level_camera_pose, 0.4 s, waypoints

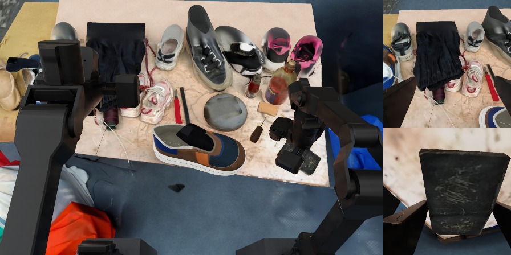R 323 774 301, 22 96 -17, 61 0 80, 66. L -186 514 366, 0 64 77, 100 2 -1, 85. Camera 803, 2 89 45, 100 -2 0
R581693325522596483561500580066 L453629342500564577600502499085

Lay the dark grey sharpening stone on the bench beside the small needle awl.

R581697325522596483561500579057
